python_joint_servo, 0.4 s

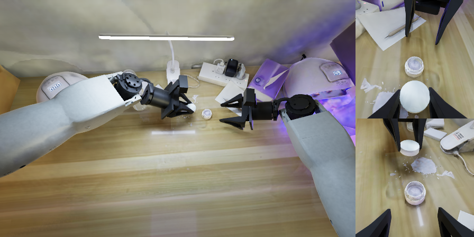R joints -6 -35 12 77 -10 5 72, 539 -251 47, 18 88 -45, 98 -20 0, 55. L joints 45 25 -76 -74 35 12 41, 553 -132 62, -4 -84 -53, -99 -2 10, 32. Camera 309 -84 559, 38 -1 -92, -3 -100 1
right.servo_j([-0.105, -0.613, 0.216, 1.343, -0.174, 0.079, 1.264])
right.gripper.move(0.055)
left.servo_j([0.784, 0.435, -1.318, -1.285, 0.617, 0.210, 0.716])
left.gripper.move(0.032)

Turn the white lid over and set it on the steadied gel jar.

right.servo_j([-0.108, -0.599, 0.224, 1.334, -0.164, 0.089, 1.251])
left.servo_j([0.801, 0.420, -1.348, -1.282, 0.549, 0.178, 0.684])
left.gripper.move(0.021)
